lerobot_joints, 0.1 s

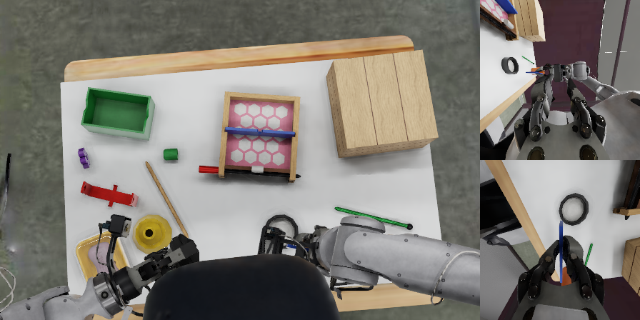R joints -45 -30 5 -125 -48 -2 60, 210 -141 100, 5 25 -97, 96 -27 -2, 6. L joints 61 -28 2 -105 -25 -46 7, 225 77 219, 42 -91 0, 0 0 100, 25. Camera 186 -9 1345, 17 -1 -99, -8 -100 0
{"right_j1.pos": -45.3, "right_j2.pos": -29.8, "right_j3.pos": 5.1, "right_j4.pos": -125.3, "right_j5.pos": -47.8, "right_j6.pos": -1.9, "right_j7.pos": 60.1, "right_grip.pos": 5, "left_j1.pos": 60.9, "left_j2.pos": -28.0, "left_j3.pos": 1.6, "left_j4.pos": -104.9, "left_j5.pos": -25.2, "left_j6.pos": -46.2, "left_j7.pos": 7.3, "left_grip.pos": 20}

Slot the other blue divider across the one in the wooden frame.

{"right_j1.pos": -44.1, "right_j2.pos": -31.6, "right_j3.pos": 7.5, "right_j4.pos": -124.7, "right_j5.pos": -44.7, "right_j6.pos": 1.8, "right_j7.pos": 62.5, "right_grip.pos": 0, "left_j1.pos": 60.9, "left_j2.pos": -28.0, "left_j3.pos": 1.6, "left_j4.pos": -104.9, "left_j5.pos": -25.2, "left_j6.pos": -46.2, "left_j7.pos": 7.3, "left_grip.pos": 20}
